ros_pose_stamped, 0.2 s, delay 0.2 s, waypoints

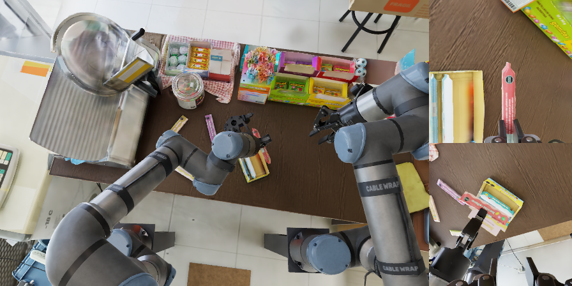R 334 -275 369, -15 45 -88, -59 -75 -29, 32. L 359 -134 171, 25 -41 -88, 32 -82 48, 12. Camera 66 6 1203, 28 2 -96, 3 -100 -1
right_pose: {position: {x: 0.3337, y: -0.2754, z: 0.3688}, orientation: {x: -0.925, y: 0.289, z: 0.142, w: 0.201}}
right_gripper: {position: 0.0323}
left_pose: {position: {x: 0.3586, y: -0.1337, z: 0.1708}, orientation: {x: 0.950, y: 0.189, z: 0.084, w: 0.235}}
left_gripper: {position: 0.0118}

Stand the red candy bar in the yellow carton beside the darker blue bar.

right_pose: {position: {x: 0.3342, y: -0.2760, z: 0.3687}, orientation: {x: -0.926, y: 0.287, z: 0.143, w: 0.200}}
right_gripper: {position: 0.0317}
left_pose: {position: {x: 0.3580, y: -0.1383, z: 0.1248}, orientation: {x: 0.977, y: 0.200, z: 0.024, w: 0.075}}
left_gripper: {position: 0.0000}
